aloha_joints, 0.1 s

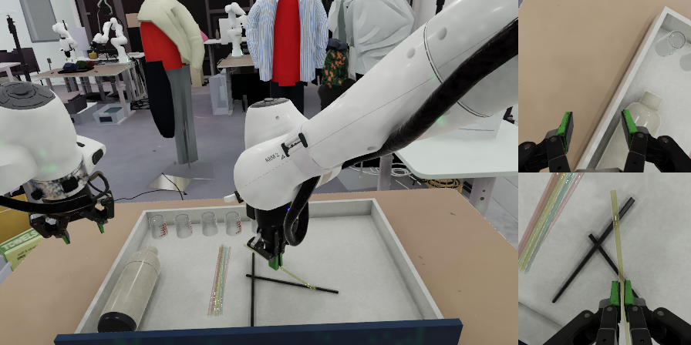R joints 24 14 15 -115 -4 129 -2, 470 -45 61, 0 1 -100, 70 -71 -1, 4. L joints -50 -29 34 -147 47 131 -76, 469 341 158, 37 20 -91, 49 -87 0, 55. Camera -97 -48 556, 89 4 -45, 1 -100 -7
[-0.873, -0.500, 0.602, -2.564, 0.818, 2.288, -1.319, 0.67, 0.417, 0.244, 0.262, -2.008, -0.075, 2.253, -0.041, 0.05]

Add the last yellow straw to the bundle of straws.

[-0.873, -0.500, 0.602, -2.564, 0.818, 2.288, -1.319, 0.67, 0.468, 0.303, 0.248, -1.921, -0.097, 2.219, 0.170, 0.01]
